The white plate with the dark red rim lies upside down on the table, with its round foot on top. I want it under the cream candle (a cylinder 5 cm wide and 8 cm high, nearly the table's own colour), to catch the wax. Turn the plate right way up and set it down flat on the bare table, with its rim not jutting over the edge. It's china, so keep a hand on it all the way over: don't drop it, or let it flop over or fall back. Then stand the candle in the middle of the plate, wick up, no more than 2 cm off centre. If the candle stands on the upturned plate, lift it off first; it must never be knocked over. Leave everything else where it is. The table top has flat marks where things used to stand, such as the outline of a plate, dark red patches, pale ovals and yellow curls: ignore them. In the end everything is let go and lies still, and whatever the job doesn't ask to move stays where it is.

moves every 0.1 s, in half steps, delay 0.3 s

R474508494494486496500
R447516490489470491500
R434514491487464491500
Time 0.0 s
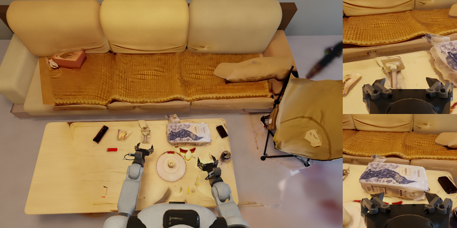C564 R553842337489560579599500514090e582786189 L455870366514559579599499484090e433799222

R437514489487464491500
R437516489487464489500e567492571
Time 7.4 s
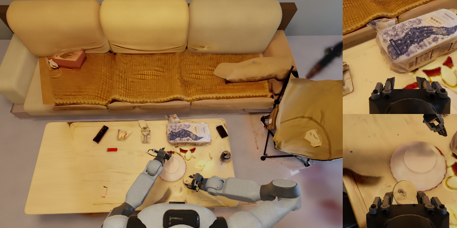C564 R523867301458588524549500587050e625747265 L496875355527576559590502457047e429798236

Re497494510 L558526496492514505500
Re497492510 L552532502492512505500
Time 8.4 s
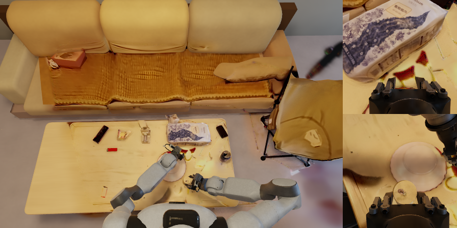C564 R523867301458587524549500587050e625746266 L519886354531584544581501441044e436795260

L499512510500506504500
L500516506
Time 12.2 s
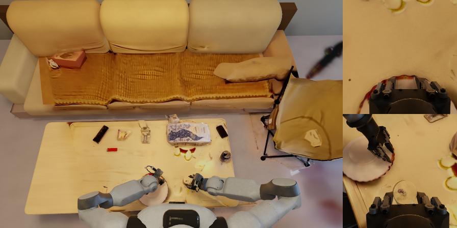C564 R523867301458587524549499587050e625746266 L480897308520594527579501439044e396779255

L458506445
L458506445
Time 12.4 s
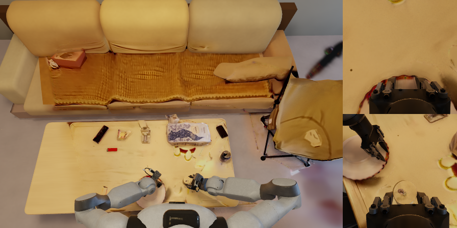C564 R523867301458587524549499587050e625746266 L477897304519595526579501439044e394777254

L462506447
L463506449
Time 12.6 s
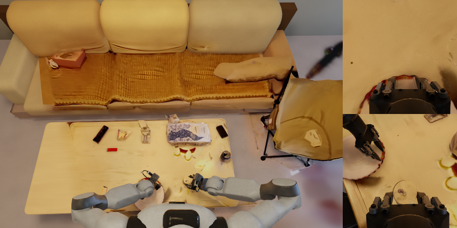C564 R523867301458587524549499587050e625746266 L474897300519595526579501439044e391775254

L480482467496496496500e472472494
L493458483497490492500e468464498
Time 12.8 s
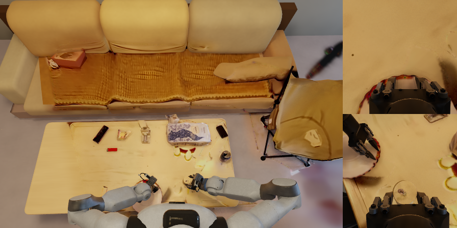C564 R523867301458587524549499587050e625746266 L470897296519595526579501438044e388773252

L498446494499482482500
L502446494500476474500
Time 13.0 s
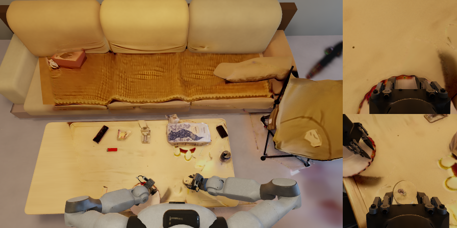C564 R523867301458587524549499587050e625746266 L467897292519595526579500439044e385770251

L487460479500474476500
L486466473500472474500
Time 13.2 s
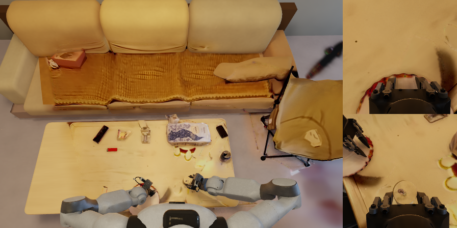C564 R523867301458587524549499587050e625746266 L466893291522594526582497443044e382767250

L483476463498472474500
L477484462498474476500
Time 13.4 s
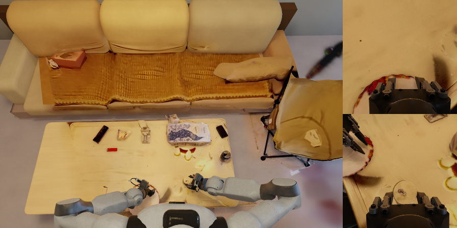C564 R523867301458587524549499587050e625746266 L466888290528592528586489451044e378762247

L477488460498474476500
L473492458500474476500
